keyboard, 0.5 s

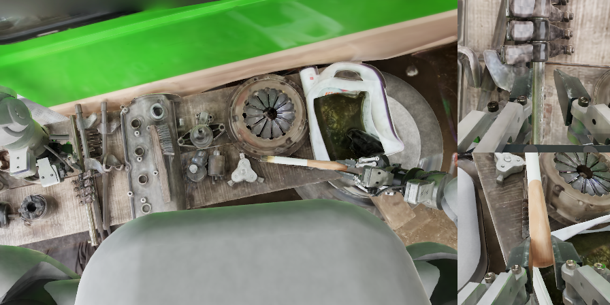R 260 1000 122, -64 71 29, 9 -30 95, 20. L -380 1054 122, 16 97 -21, -96 10 -24, 21. Camera 1120, 0 99 15, 100 0 0

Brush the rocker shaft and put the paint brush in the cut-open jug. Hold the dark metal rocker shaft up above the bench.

R> x20 L> d1 f12 s2 x1
